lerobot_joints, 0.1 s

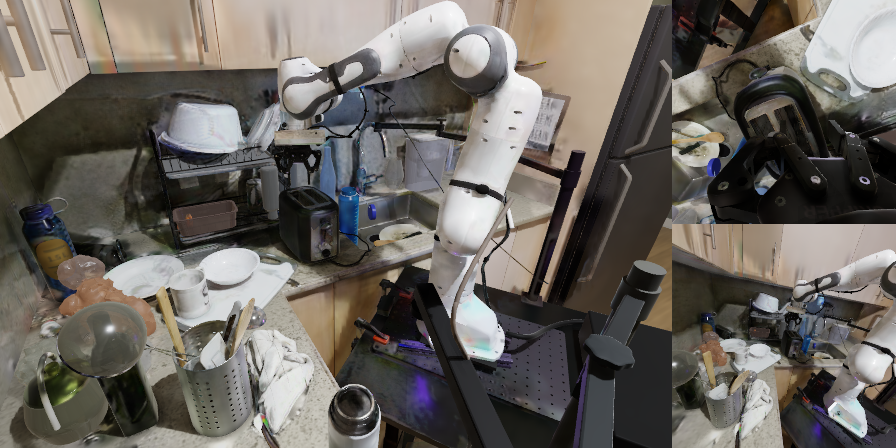R joints 9 -11 -16 -126 -7 117 52, 495 -81 441, 1 -4 -100, 84 54 -1, 54. Camera -67 775 818, 40 -79 -46, -89 -45 0
{"j1.pos": 9.2, "j2.pos": -11.4, "j3.pos": -16.4, "j4.pos": -125.6, "j5.pos": -6.6, "j6.pos": 116.7, "j7.pos": 52.1, "grip.pos": 62}

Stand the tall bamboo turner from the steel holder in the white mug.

{"j1.pos": 14.7, "j2.pos": -10.0, "j3.pos": -12.5, "j4.pos": -120.8, "j5.pos": -2.8, "j6.pos": 112.0, "j7.pos": 45.2, "grip.pos": 62}
